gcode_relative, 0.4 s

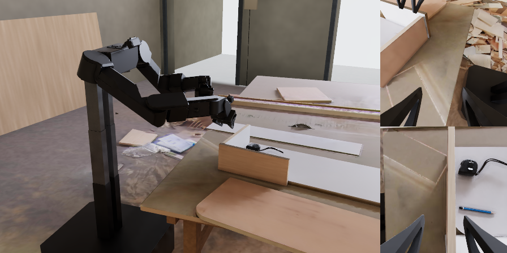R 551 45 192, 9 58 -81, 98 -18 -2, 54. L 365 264 217, 25 -78 -57, -95 -31 1, 54. Camera 982 -1669 829, -32 88 -34, 94 34 0

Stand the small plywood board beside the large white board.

T1 G91 G1 X-0.4 Y0.2 Z-0.1 A-0.1 B0.1 C-0.4 S54.6
T2 G91 G1 X0.0 Y0.0 Z0.0 A0.0 B0.0 C0.0 S55.2
